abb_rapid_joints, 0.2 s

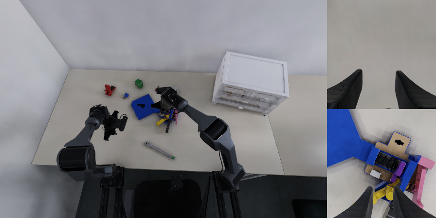R joints 37 122 -103 -5 62 38, 360 27 123, 22 9 -97, 14 -99 -6, 22. L joints 1 83 -43 -5 54 109, 226 299 105, 1 -7 -100, -98 18 -2, 37. Camera -93 13 992, 46 2 -89, 3 -100 -1
T_ROB_R: MoveAbsJ [37.2,121.8,-103.4,-5.4,62.5,38.2], vmax, fine, tool0;
T_ROB_R: g_MoveTo 21.8;
T_ROB_L: MoveAbsJ [1.1,83.3,-43.0,-5.2,54.5,108.7], vmax, fine, tool0;
T_ROB_L: g_MoveTo 36.7;

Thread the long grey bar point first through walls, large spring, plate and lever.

T_ROB_R: MoveAbsJ [32.9,123.8,-105.9,-6.2,63.5,44.6], vmax, fine, tool0;
T_ROB_R: g_MoveTo 34.3;
T_ROB_L: g_MoveTo 37.2;
